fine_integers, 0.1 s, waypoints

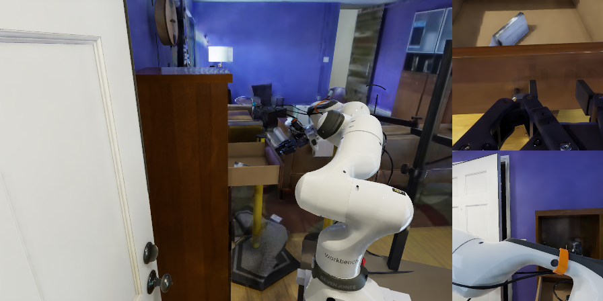R 701 260 -425, -30 81 -50, 94 34 -1, 46. Camera -618 113 102, 88 29 -37, 31 -95 0
70098,25992,-42456,-12621,-17791,-7105,4553

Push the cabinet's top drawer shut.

69121,28793,-42717,-12906,-18053,-7104,4516
